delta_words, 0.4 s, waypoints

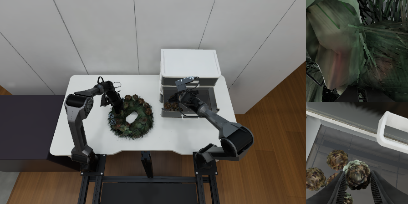R 167 817 506, 3 81 59, 95 -20 23, 30. L -187 990 497, 34 92 -22, -12 27 96, 2. Camera 1040, 1 87 49, 100 -1 0

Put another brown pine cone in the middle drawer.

R right 6 down 60 away 19 tipnear 1 ccw 2 close 30 L left 11 down 24 near 15 tipnear 3 cw 1 tipleft 2 open 1
